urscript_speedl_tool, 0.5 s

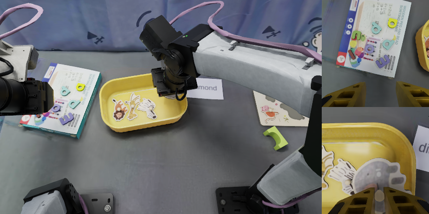R 41 534 319, -7 96 27, 98 1 21, 9. L -255 438 229, -2 91 42, 100 -1 6, 32. Camera 625, 3 90 44, 100 -3 0

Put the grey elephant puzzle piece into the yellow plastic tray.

speedl(in_tool([0.003, -0.023, 0.009, 0.01, 0.00, -0.03]), a=5) # right
rq_move(255) # right
speedl(in_tool([0.000, 0.000, 0.000, 0.00, 0.00, 0.00]), a=5) # left
rq_move(167) # left
